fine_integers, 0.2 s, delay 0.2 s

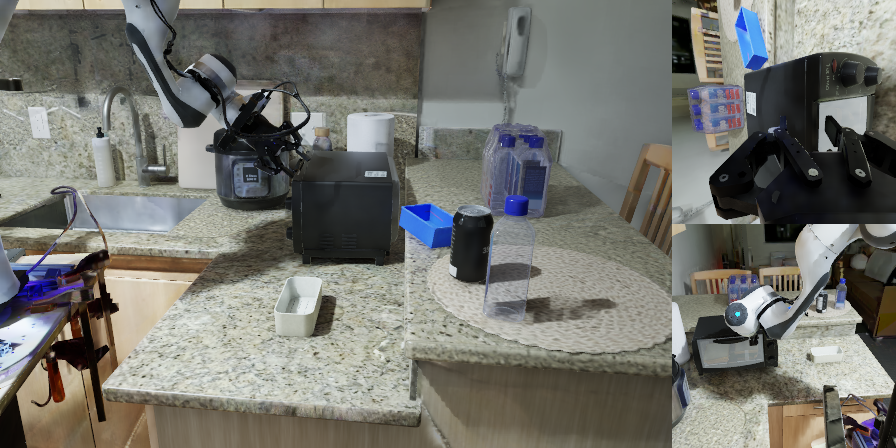R 584 361 214, 74 -33 -59, -59 12 -80, 49. Camera 516 -901 512, 12 94 -33, 99 -12 0
58374,36076,21430,-14719,19791,-10886,4950

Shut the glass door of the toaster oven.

58702,35948,21462,-14944,19890,-10956,4949
